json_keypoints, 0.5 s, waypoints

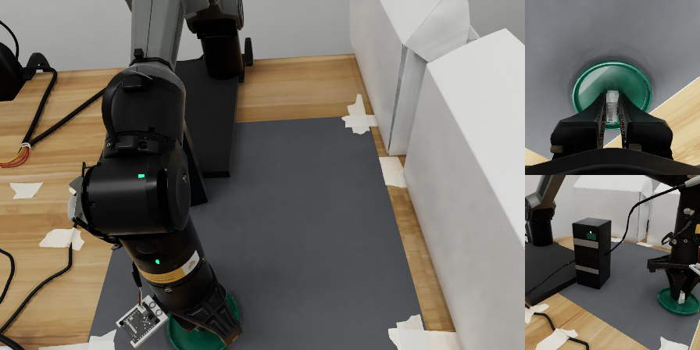R 493 14 23, 5 0 -100, 68 73 4, 12. Camera 642 126 450, -64 -8 -77, -2 100 -9
{"arm": {"points": [487.1, 13.4, 143.2, 482.4, 1.8, 22.8, 504.1, 25.2, 23.9]}}

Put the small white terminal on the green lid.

{"arm": {"points": [485.7, 14.3, 135.9, 485.3, 6.6, 15.7, 499.3, 21.7, 16.5]}}
